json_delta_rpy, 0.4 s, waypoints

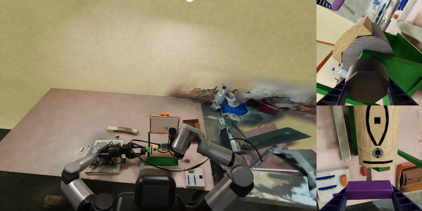R 344 -160 239, 27 1 -96, 96 -1 27, 60. L 405 72 105, 0 -100 1, -45 -1 -89, 54. Camera -91 -22 1077, 70 -1 -71, 2 -100 3

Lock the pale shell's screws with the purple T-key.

{"right": {"position": {"x": 11.3, "y": 21.9, "z": 5.8}, "rotation": {"roll": -0.1, "pitch": -2.4, "yaw": 0.1}, "grip": 0.42}, "left": {"position": {"x": 0.0, "y": 0.1, "z": 0.0}, "rotation": {"roll": 0.1, "pitch": -0.2, "yaw": -0.1}, "grip": 0.29}}
